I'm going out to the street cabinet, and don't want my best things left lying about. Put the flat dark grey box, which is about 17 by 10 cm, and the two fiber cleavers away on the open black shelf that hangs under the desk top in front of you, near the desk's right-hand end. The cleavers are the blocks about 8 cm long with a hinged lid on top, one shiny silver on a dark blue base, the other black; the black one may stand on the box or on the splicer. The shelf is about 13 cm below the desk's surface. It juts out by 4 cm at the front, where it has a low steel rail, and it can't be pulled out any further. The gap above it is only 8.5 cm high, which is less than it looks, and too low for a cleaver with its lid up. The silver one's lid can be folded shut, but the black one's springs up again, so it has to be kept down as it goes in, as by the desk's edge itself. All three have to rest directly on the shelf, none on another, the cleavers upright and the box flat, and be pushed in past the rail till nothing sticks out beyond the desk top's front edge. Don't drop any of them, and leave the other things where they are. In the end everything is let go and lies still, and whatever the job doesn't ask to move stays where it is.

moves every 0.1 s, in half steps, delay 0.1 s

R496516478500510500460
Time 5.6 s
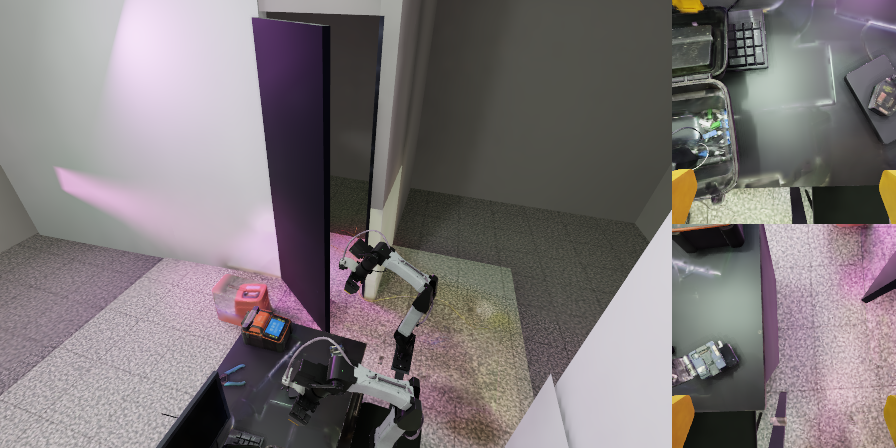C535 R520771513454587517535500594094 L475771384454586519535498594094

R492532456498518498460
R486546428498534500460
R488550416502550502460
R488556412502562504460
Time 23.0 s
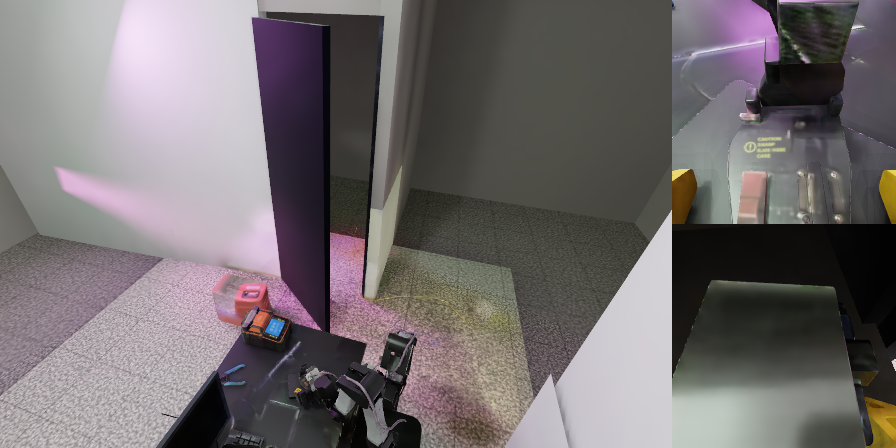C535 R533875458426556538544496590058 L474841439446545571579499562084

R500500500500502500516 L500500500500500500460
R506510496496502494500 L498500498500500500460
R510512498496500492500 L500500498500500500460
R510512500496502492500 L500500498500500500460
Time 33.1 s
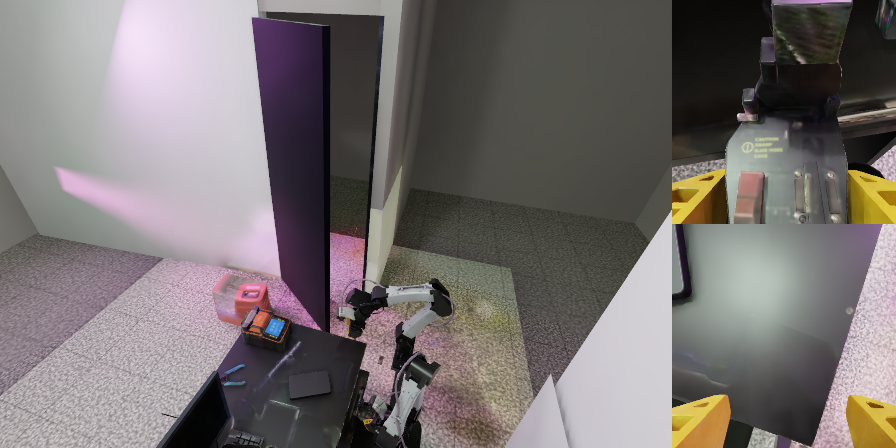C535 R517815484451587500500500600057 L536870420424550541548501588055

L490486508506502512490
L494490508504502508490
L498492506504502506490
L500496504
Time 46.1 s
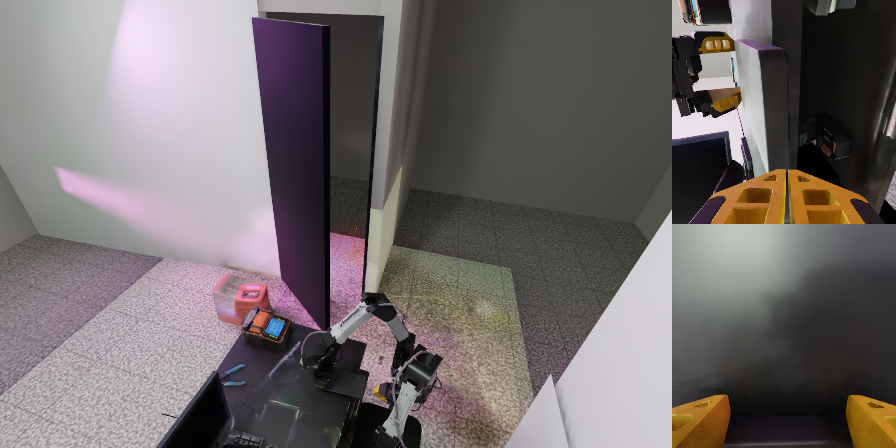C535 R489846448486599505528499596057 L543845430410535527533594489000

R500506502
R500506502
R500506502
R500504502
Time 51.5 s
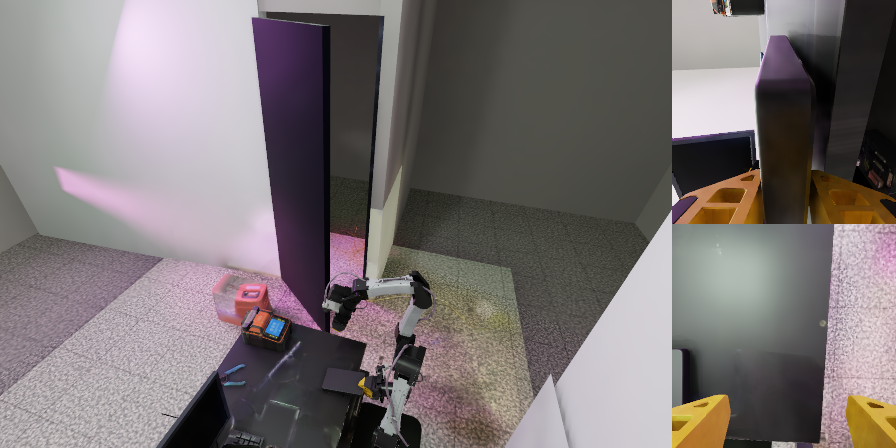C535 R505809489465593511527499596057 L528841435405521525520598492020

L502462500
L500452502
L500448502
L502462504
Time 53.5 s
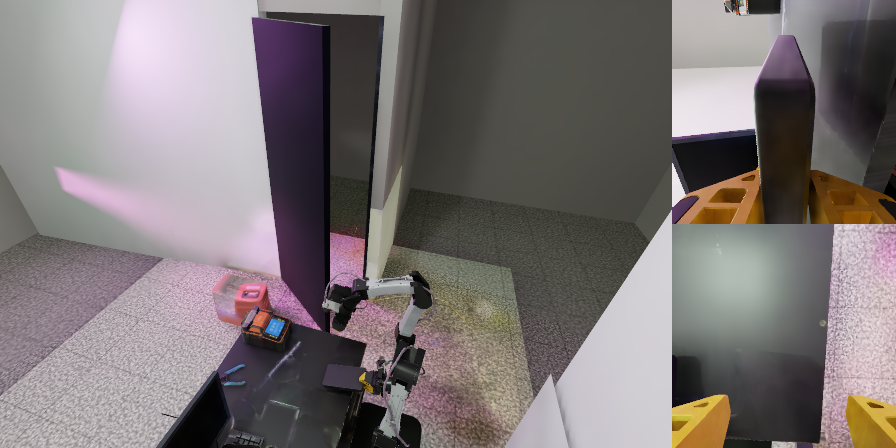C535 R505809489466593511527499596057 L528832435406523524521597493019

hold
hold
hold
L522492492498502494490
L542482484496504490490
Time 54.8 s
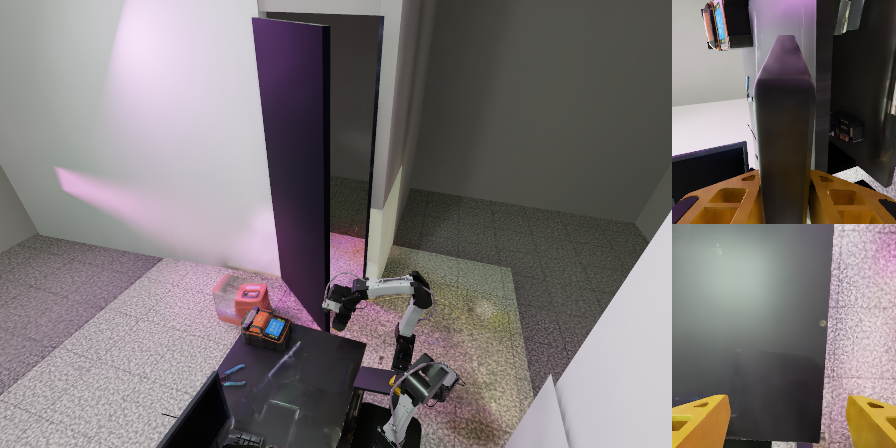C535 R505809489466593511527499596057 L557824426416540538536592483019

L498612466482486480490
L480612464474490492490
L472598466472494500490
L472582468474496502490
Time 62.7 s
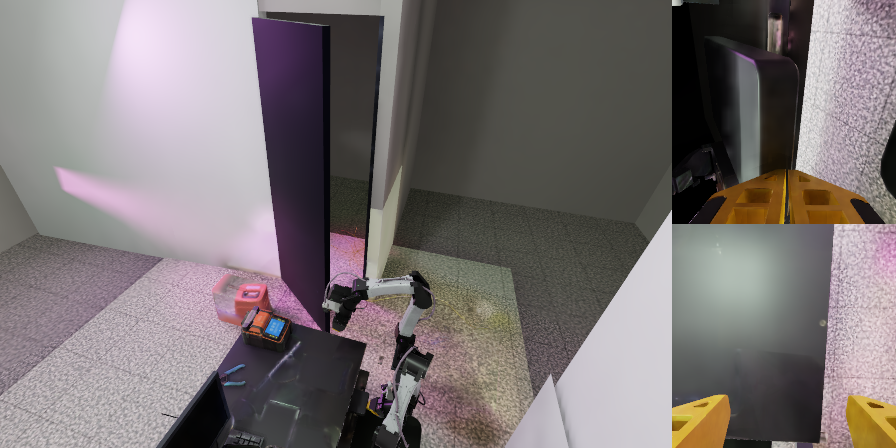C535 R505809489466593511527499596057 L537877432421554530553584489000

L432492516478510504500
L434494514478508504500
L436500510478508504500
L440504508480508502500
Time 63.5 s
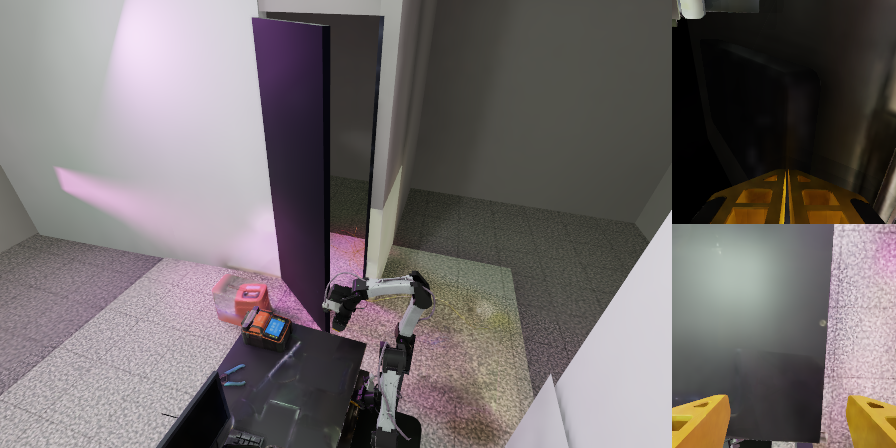C535 R505809489466593511527499596057 L518876439423558529555582484000

L494510490488504500500
L494508492492502500500
L494508492
L494508492
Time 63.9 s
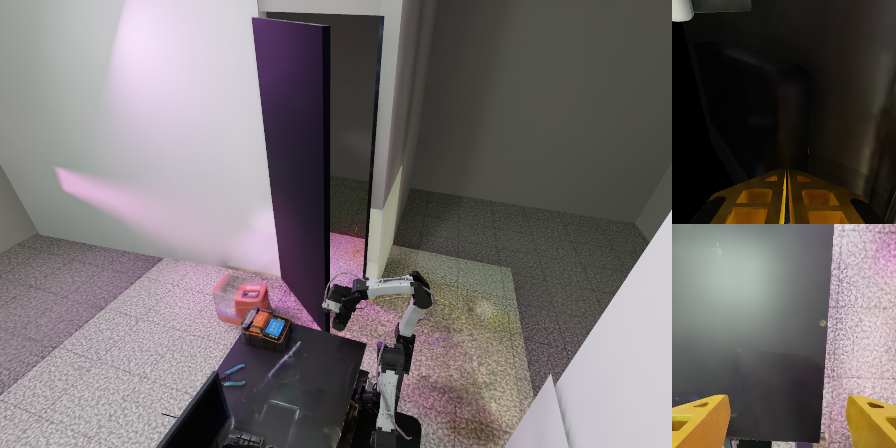C535 R505809489466593511527499596057 L518876439424559528554581478000

L494506492
L496506494
L498506494
L498506496
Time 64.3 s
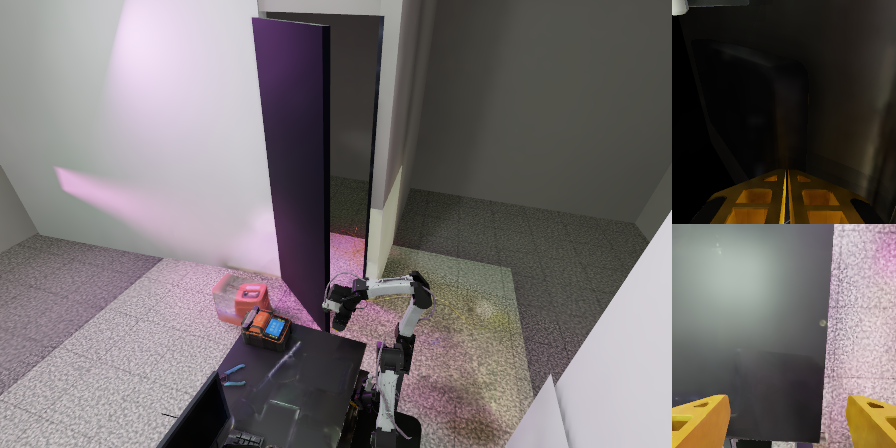C535 R505809489466593511527499596057 L517877439424559528555581478000

L498506496
L500506496
L500506494
L500504496
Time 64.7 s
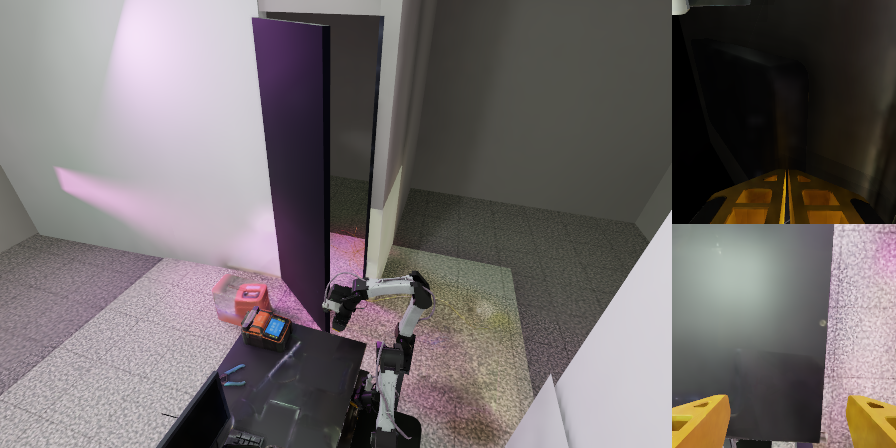C535 R505809489466593511527499596057 L517877439424559528555581478000

L500504496
hold
hold
hold
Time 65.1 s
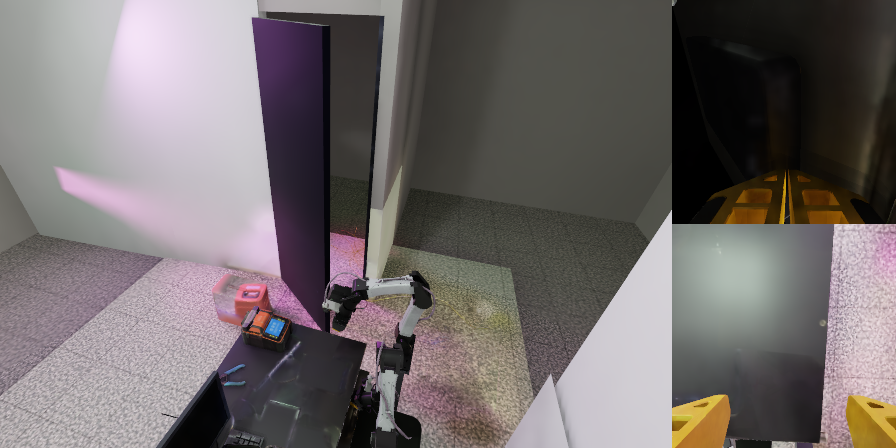C535 R505809489466593511527499596057 L517877438424559527555580477000

hold
L520494494502500502500
L540490486502500504500
L566482480508498508500
L586476486516498508500
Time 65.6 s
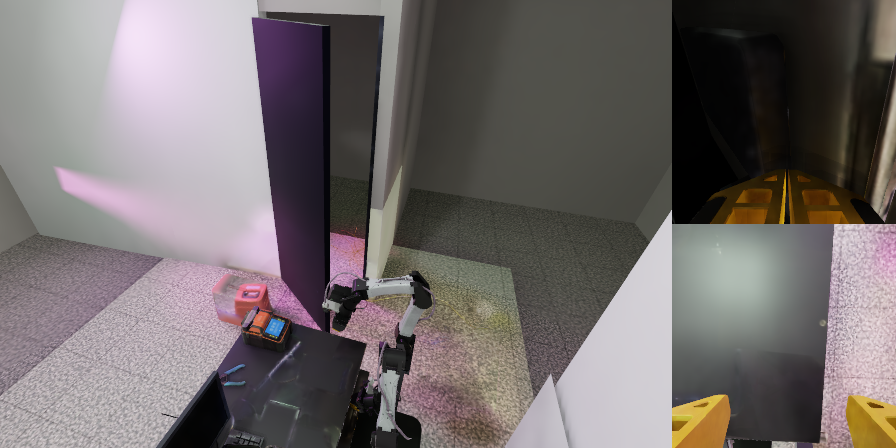C535 R505809489466593511527499596057 L519877434422558524552581473000

L594476496526496502500
L588470510538492502500
L572472514540490500500
L560478512538490500500
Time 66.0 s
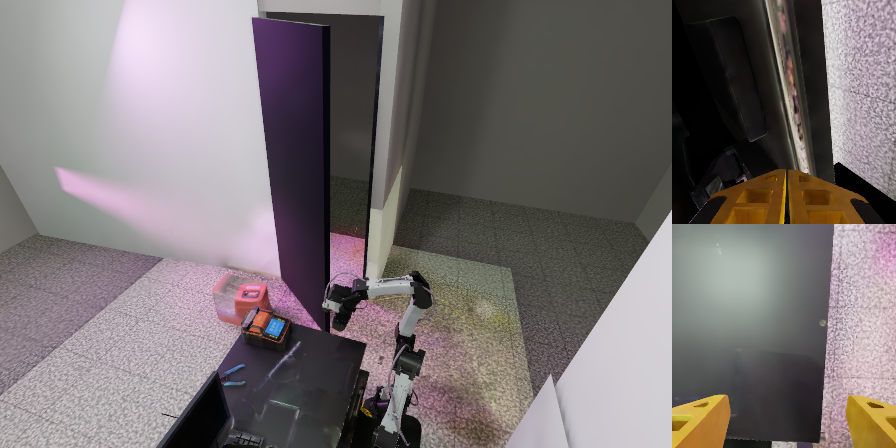C535 R505809489466593511527499596057 L532875428419554524546583468000

L536488512530492498500
L522494514524494498500
L512494514516496498500
L510494514510500500500
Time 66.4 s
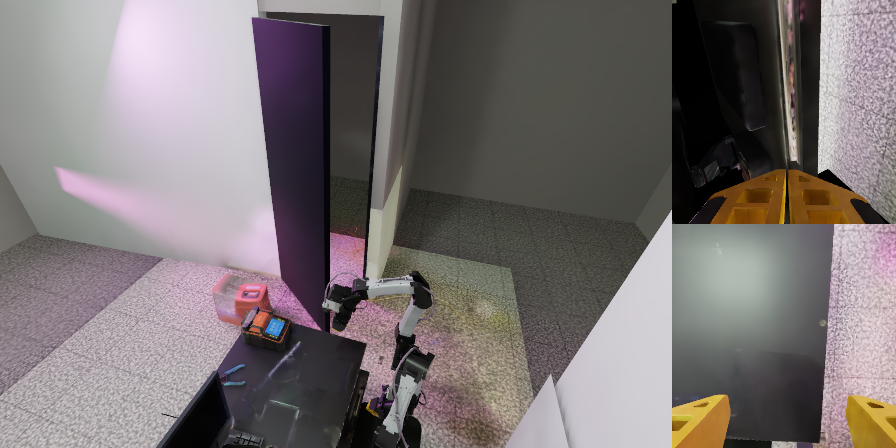C535 R505809489466593511527499596057 L537873428419552526547585478000

L510494514508502502500
L510492514506502502500
L508494512506502502500
L504494508
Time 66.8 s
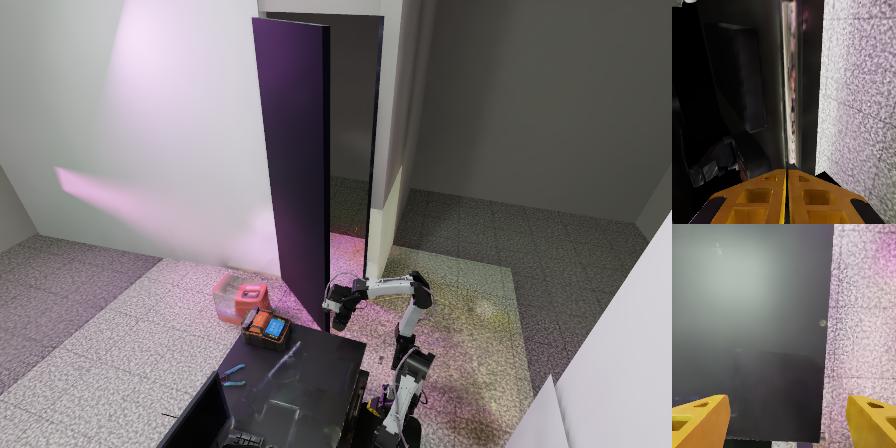C535 R505809489466593511527499596057 L538873429419551527548586481000

L500496504
L500498504
hold
hold
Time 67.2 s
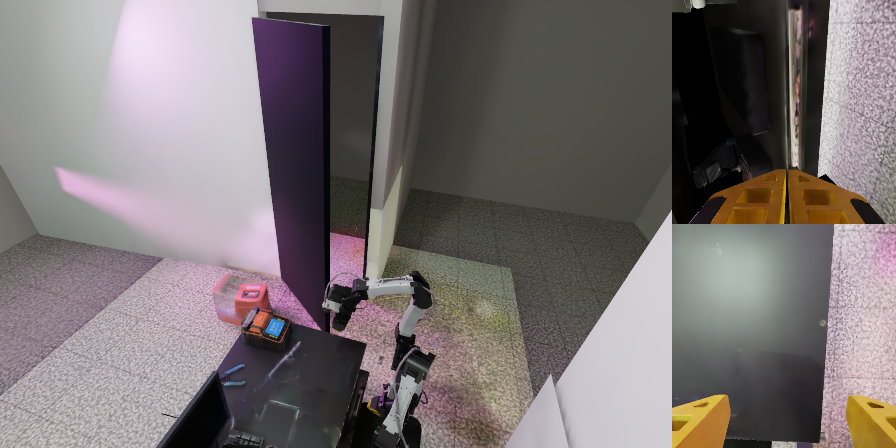C535 R505809489466593511527499596057 L538872430418550528547586482000

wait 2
L506480498500500500540
L510460494498500498540
L516440496502500496540
L522428502508498492540
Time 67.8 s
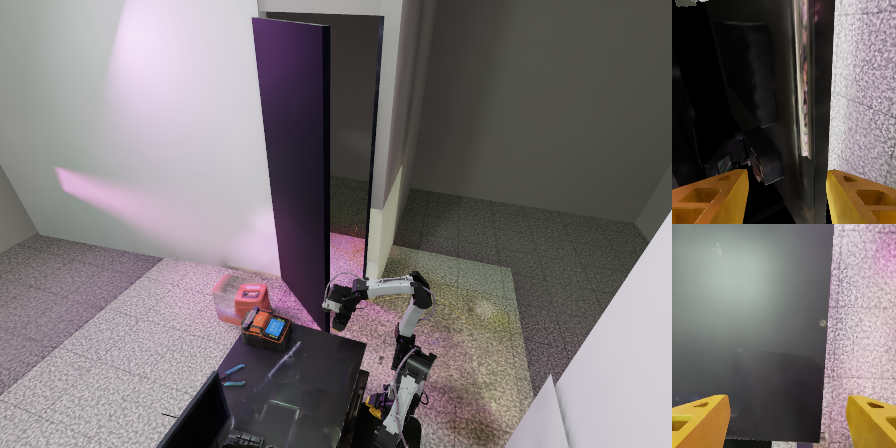C535 R505809489466593511527499596057 L538869429417549527544587478044

L520426496508496490540
L518430490506494490526
L518438490506494488510
L518448492506494488500
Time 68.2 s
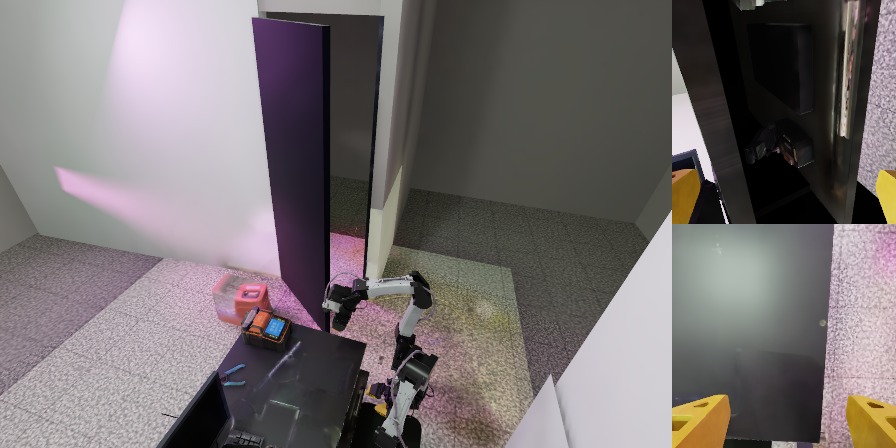C535 R505809489466593511527499596057 L540857428417548528543588478092

L514470496506494488500
L512486500506494488500
L510494500506494488500
L508496500504496490500
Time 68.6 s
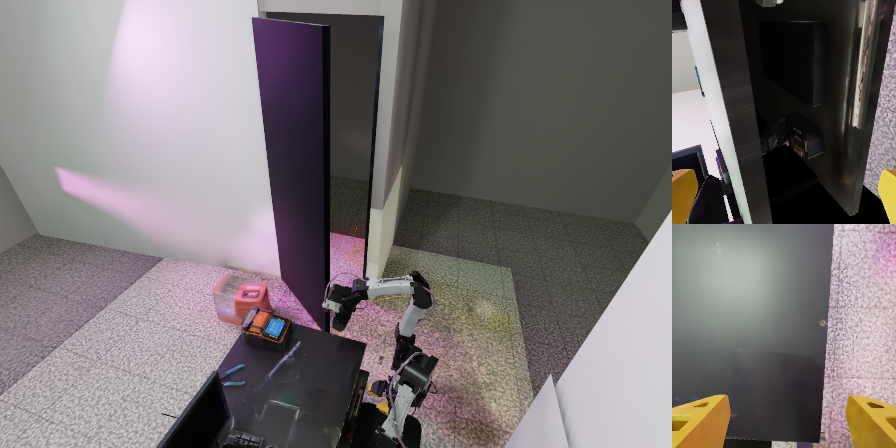C535 R505809489466593511527499596057 L541852428417548528544587479093

L508494500504496490500
L508494500504496490500
L506496500502498492500
L504500498
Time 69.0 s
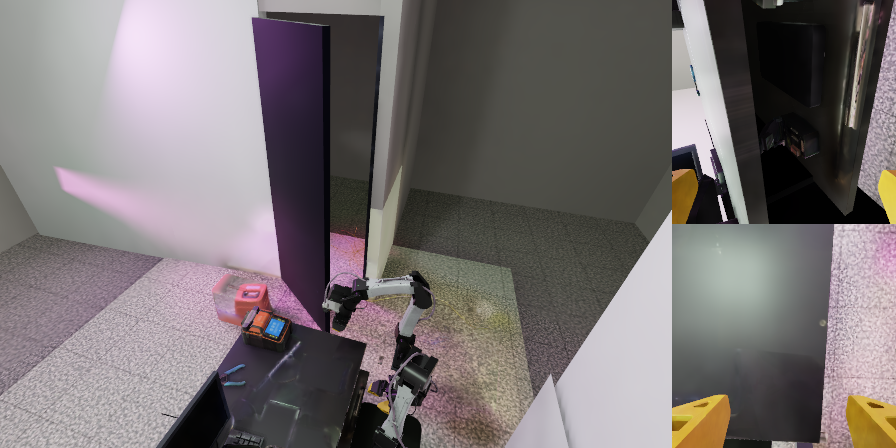C535 R505809489466593511527499596057 L542852428418550528546587481093

hold
hold
hold
hold
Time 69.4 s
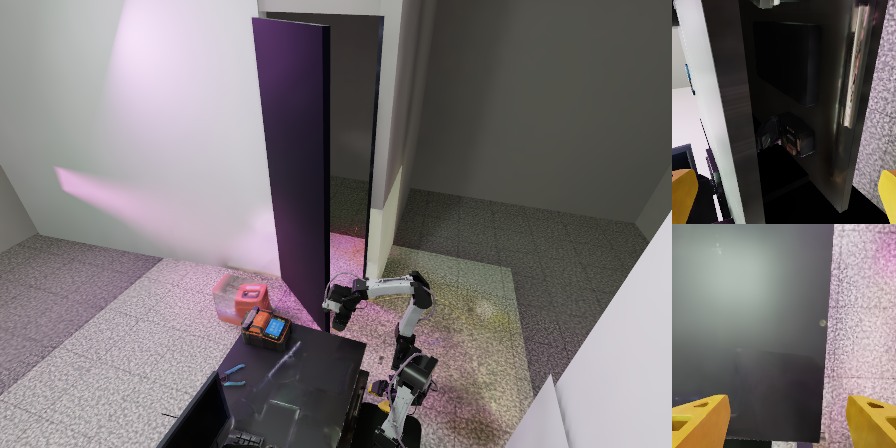C535 R505809489466593511527499596057 L543852428419552527549585481093

hold
hold
hold
hold
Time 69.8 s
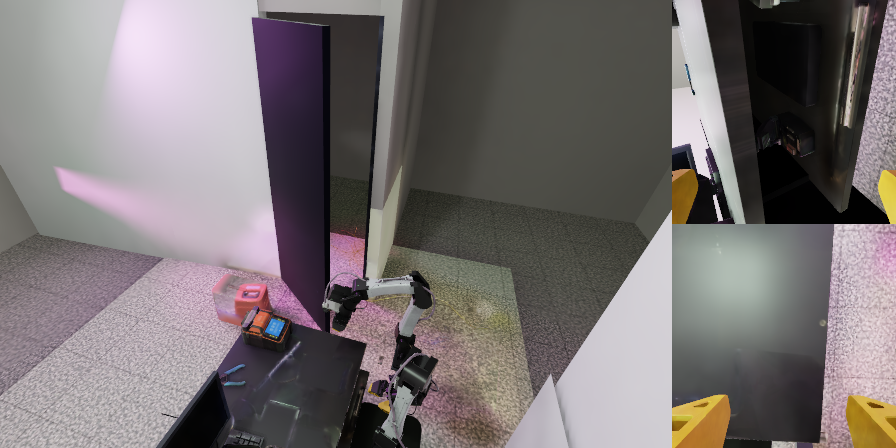C535 R505809489466593511527499596057 L543852428419552527549585482093

hold
hold
hold
hold
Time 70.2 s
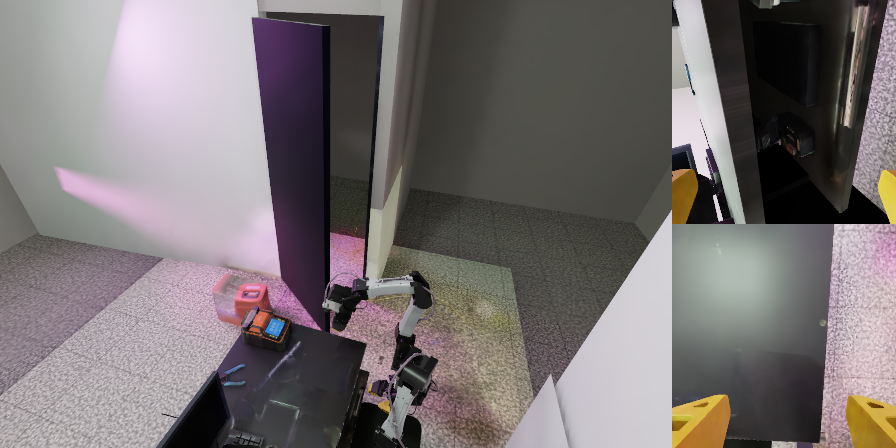C535 R505809489466593511527499596057 L543852428419552527549585481093

hold
hold
hold
hold
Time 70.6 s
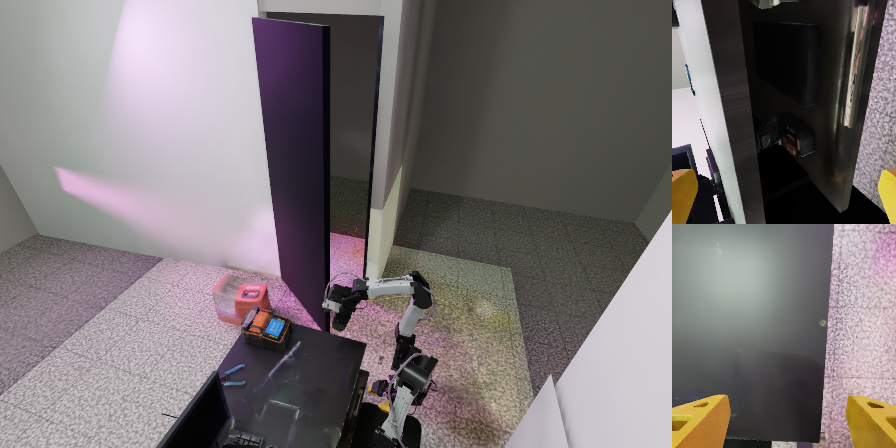C535 R505809489466593511527499596057 L543852428419552527548585481093

done
